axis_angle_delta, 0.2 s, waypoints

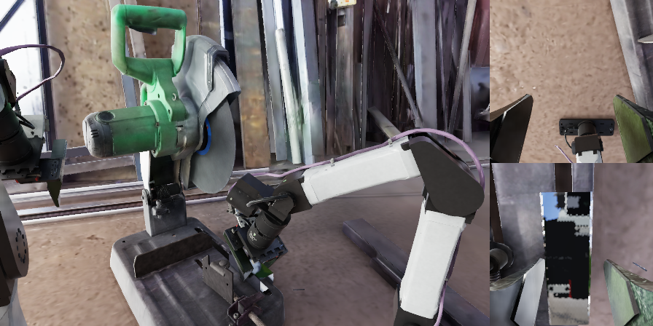R 246 -68 92, 51 17 -84, 32 -95 1, 63. L 274 355 311, 49 1 -87, -1 -100 -1, 87. Camera -321 118 577, 90 -26 -35, -27 -96 1

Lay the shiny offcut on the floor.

right position: 0.1 0.6 0.1; rotation: 0.43 0.14 0.89 2.4; gripper: 2.3
